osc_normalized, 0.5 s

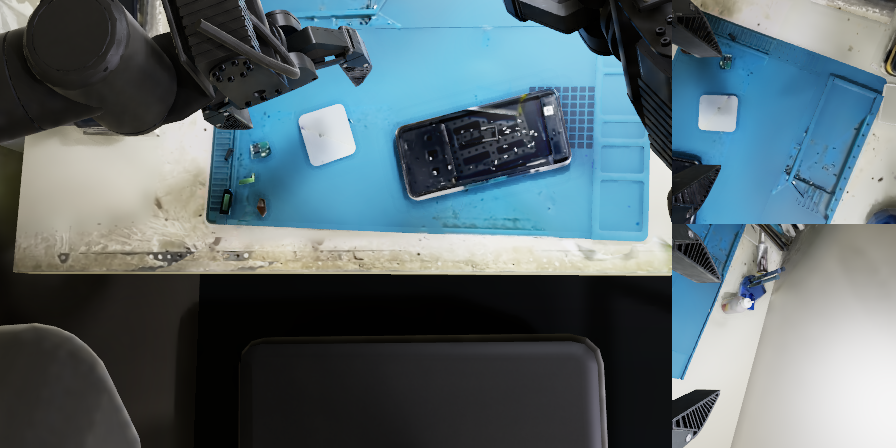R 471 -234 202, 78 24 -58, 30 -95 2, 108. L 365 27 49, 0 0 -100, 34 -94 0, 108. Camera 147 -204 850, 11 24 -96, 2 -97 -24

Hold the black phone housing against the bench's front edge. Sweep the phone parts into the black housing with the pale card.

[-0.287, 0.081, -0.224, -0.001, 0.023, 0.550, -1.00, 0.000, 0.000, 0.000, 0.000, 0.000, 0.000, -1.00]
